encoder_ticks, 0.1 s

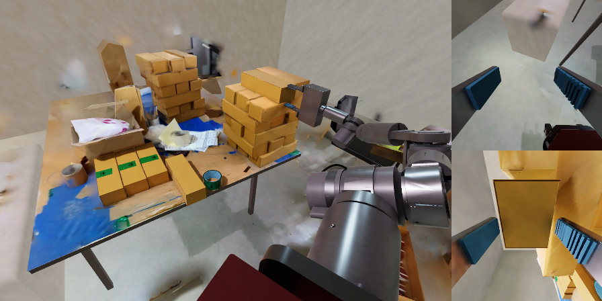R joints 59 -20 100 52 47 35 -52, 312 -945 393, 93 -38 0, 0 1 -100, 74. L joints -78 -89 105 -100 20 43 -23, 465 379 2, 74 2 -67, 2 -100 -1, 74. Torso joints 222. Base. Head -55 35. Camera 22 -62 735, 47 -67 -58, -82 -58 0
2723,1824,3189,2636,2577,2449,1453,74,1160,1035,3241,907,2271,2542,1783,74,222,0,0,2048,1425,2452

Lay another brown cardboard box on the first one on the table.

2740,1831,3170,2628,2580,2449,1457,74,1160,1035,3241,907,2271,2542,1783,74,222,0,0,2048,1426,2451
